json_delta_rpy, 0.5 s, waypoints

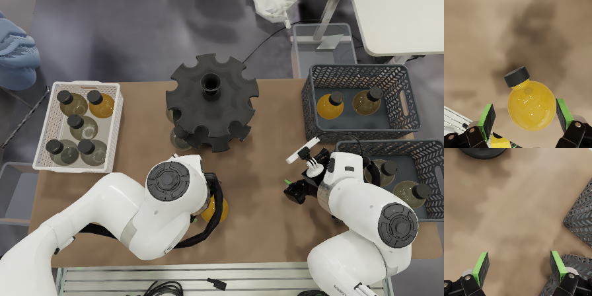R 473 -221 109, 46 18 -87, 60 -78 15, 85. L 391 45 73, 1 -11 -99, 78 -62 8, 83. Camera 292 -5 862, 32 0 -95, -1 -100 0

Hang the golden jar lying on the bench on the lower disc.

{"left": {"position": {"x": 9.5, "y": 26.7, "z": -3.8}, "rotation": {"roll": -14.7, "pitch": 11.9, "yaw": 7.0}, "grip": 0.86}}
